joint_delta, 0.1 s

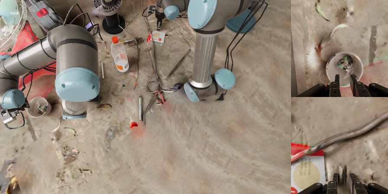R joints 109 -62 107 -134 -90 119, 501 -92 14, 0 0 -100, 98 -17 0, 25. L joints 186 -114 140 -119 -98 66, -129 689 142, 13 7 -99, -50 87 0, 24. Camera -304 29 991, 26 -1 -97, -1 -100 1

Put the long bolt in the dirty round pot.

R499501502498500500498 L409438369769513241501
